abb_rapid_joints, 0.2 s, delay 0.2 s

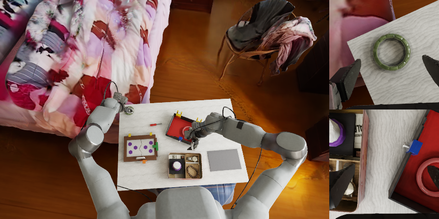R joints 34 43 -92 97 49 -27 -41, 436 -106 125, -2 36 -93, 100 -1 -2, 96. L joints -34 -66 120 -52 -124 26 13, 707 274 81, 35 -14 -93, -36 -93 1, 81. Camera 49 49 1391, 44 -2 -90, -6 -100 -1
T_ROB_R: MoveAbsJ [34.0,42.8,-91.6,96.9,49.4,-27.2,-41.2], vmax, fine, tool0;
T_ROB_R: g_MoveTo 96.0;
T_ROB_L: MoveAbsJ [-34.0,-66.0,120.2,-52.1,-124.3,26.3,12.7], vmax, fine, tool0;
T_ROB_L: g_MoveTo 81.1;

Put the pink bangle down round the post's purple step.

T_ROB_R: MoveAbsJ [34.1,47.1,-91.3,86.7,50.3,-28.3,-44.0], vmax, fine, tool0;
T_ROB_R: g_MoveTo 96.7;
T_ROB_L: g_MoveTo 81.6;
